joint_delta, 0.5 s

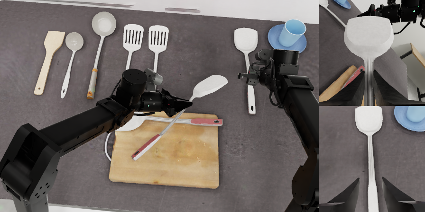R joints 1 115 90 -24 -1 2, 534 -291 103, 64 3 -77, 0 -100 -4, 34. L joints -31 113 71 16 44 -25, 389 -58 139, 22 -93 -31, -65 -37 66, 14. Camera 35 1 854, 43 2 -90, 9 -100 2

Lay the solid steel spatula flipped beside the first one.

R527369299662394668499 L539594580710578166486
